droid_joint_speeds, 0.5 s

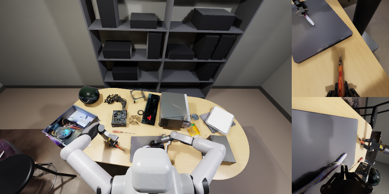R joints 70 51 -109 -93 -42 -34 -6, 349 -25 50, 0 82 -57, 0 57 82, 1. L joints -87 54 129 -69 -33 -35 -63, 355 283 15, -27 -47 -84, -87 49 0, 18. Camera -67 59 1172, 67 -5 -74, -3 -100 3

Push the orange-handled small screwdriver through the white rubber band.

[0.00, 0.00, 0.00, 0.00, 0.00, 0.00, 0.00, 1.00, -0.13, 0.07, 0.00, -0.12, -0.03, 0.08, -0.10, 1.00]
